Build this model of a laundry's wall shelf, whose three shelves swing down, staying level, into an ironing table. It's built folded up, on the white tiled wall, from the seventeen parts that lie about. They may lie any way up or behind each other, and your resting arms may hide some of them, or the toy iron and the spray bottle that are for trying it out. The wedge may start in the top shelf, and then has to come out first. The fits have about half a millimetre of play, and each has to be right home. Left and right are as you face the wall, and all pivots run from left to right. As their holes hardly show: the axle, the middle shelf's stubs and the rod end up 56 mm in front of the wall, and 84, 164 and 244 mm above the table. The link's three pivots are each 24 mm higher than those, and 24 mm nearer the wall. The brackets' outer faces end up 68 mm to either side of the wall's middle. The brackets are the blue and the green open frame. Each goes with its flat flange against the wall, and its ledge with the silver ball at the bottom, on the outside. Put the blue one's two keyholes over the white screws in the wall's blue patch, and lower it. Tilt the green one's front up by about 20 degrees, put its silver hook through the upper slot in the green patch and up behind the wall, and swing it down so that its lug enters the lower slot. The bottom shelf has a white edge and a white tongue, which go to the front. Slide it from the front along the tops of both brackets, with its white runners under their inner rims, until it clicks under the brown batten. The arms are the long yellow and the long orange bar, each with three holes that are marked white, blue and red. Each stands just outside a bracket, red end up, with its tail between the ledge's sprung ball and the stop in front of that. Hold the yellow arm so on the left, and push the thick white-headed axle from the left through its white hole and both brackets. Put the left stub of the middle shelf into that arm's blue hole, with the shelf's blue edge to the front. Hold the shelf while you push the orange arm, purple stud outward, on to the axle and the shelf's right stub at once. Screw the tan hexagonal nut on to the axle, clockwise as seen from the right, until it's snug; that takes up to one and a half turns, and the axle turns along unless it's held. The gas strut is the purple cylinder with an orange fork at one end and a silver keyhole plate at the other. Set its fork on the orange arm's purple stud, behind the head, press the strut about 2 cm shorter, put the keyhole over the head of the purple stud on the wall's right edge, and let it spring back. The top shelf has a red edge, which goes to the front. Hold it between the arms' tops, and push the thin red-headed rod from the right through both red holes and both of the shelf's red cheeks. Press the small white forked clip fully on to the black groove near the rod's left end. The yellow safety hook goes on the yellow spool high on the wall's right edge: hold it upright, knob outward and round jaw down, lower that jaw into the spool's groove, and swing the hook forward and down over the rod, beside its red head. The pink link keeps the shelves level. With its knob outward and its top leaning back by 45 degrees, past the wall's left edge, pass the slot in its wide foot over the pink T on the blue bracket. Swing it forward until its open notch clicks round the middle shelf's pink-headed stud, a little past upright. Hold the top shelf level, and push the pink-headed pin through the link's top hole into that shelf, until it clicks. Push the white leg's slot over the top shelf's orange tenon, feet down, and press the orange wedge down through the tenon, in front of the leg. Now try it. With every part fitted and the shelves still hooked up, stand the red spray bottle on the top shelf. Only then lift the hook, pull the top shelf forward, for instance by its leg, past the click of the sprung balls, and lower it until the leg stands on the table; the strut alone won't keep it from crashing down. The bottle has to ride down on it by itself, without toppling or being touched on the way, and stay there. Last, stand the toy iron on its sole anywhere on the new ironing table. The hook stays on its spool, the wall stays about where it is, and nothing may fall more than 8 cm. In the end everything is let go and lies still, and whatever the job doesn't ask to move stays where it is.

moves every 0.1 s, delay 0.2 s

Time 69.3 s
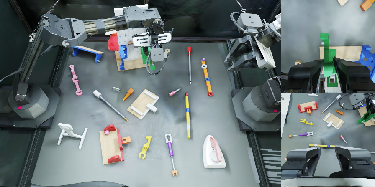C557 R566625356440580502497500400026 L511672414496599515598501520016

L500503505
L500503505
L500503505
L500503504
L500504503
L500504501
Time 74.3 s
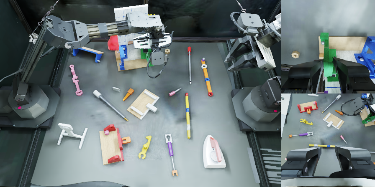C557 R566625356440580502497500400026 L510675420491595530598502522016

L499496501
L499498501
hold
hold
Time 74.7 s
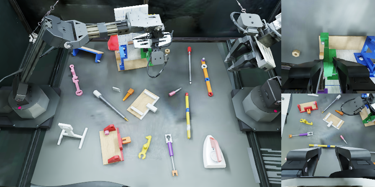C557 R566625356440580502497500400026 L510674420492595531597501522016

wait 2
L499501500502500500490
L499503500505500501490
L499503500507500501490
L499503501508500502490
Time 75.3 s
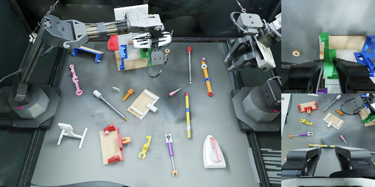C557 R566625356440580502497500400026 L510674420492594532598501522016

L499504501508500502490
L499504501508500502490
L499504501508501502490
L499503501508500502490
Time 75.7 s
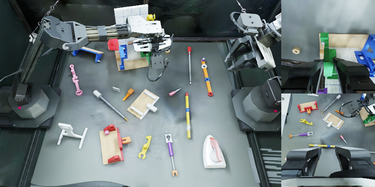C557 R566625356440580502497500400026 L510675420491591540598500522016

L499504501507500502490
L499504501508500503490
L499504502506500503490
L499503501503500502490
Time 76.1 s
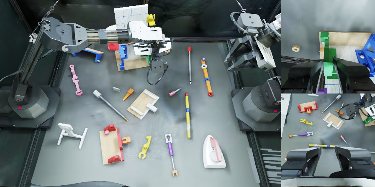C557 R566625356440580502497500400026 L510676420490587548598499522016

L499505501
L499505500
L499505500
L499505500
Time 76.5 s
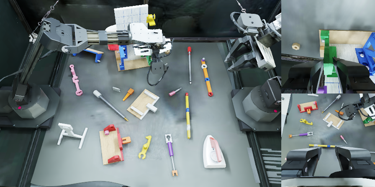C557 R566625356440580502497500400026 L510675420490586550597498522016

L500505500
L499505501
L500505500
L500504500
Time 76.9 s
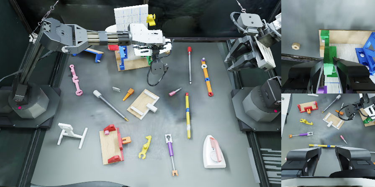C557 R566625356440580502497500400026 L510676420489585551598499522016

L500504501
L500503500
hold
L500502500
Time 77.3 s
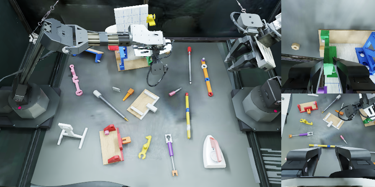C557 R566625356440580502497500400026 L510676420489585552598499522016

L500502500
L500503500
hold
L499502501
L499502501
L499501501502500501490
L499500502505500501490
L499500502504500501490
L499500502503501501490
hold
L499499502
L499499502
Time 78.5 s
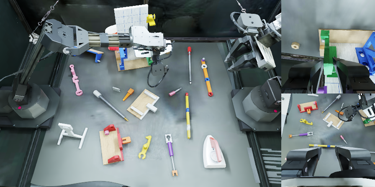C557 R566625356440580502497500400026 L510676420488584554597499523016

L499499502
hold
L499499501
hold
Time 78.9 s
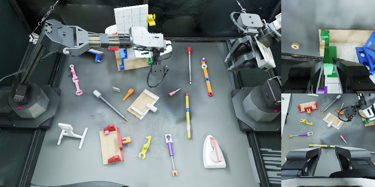C557 R566625356440580502497500400026 L510676420488583555598499522016

L499499502
L499499501500500501517
L499499501500500501517
L500498501500500500513
L504498495
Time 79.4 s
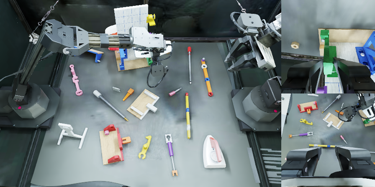C557 R566625356440580502497500400026 L509676421487582555597500523024

L506498491
L505499491
L504499492
L503499495
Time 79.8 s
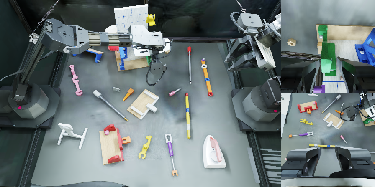C557 R566625356440580502497500400026 L509676423486582555597500524031

L502499499
L500499500
hold
hold
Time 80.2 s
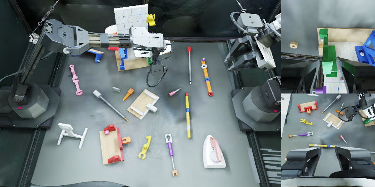C557 R566625356440580502497500400026 L509676421487583555597500523031

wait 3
L501491495500500500508
L502484490500500500508
L505471482499498498505
L507463474498497497500
L507466461492490493500
L506473451487483490500
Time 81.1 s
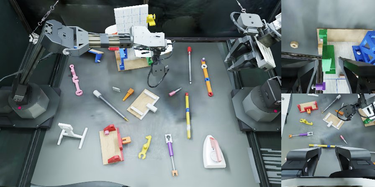C557 R566625356440580502497500400026 L510672417486583554597501524039

L504489444483477487500
L502502440481475486500
L502516441480474486500
L500523443480475486500
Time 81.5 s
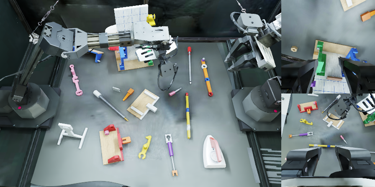C557 R566625356440580502497500400026 L511667400485592537589496546039

L499532453482478488500
L499535461483480490500
L500533473487485492500
L499529483490488494500
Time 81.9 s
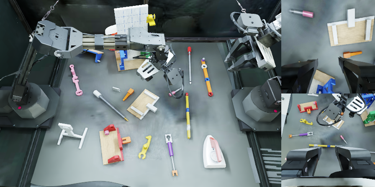C557 R566625356440580502497500400026 L511676382492599512570497571039

L499523493495493496500
L499520498498496498500
L499511501499497499500
L498506502
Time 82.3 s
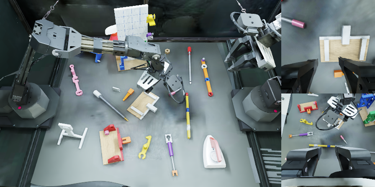C557 R566625356440580502497500400026 L511686376498600501562500579039

L498504502
L498503502
L498503502
L498503502
L498503502
L499503502
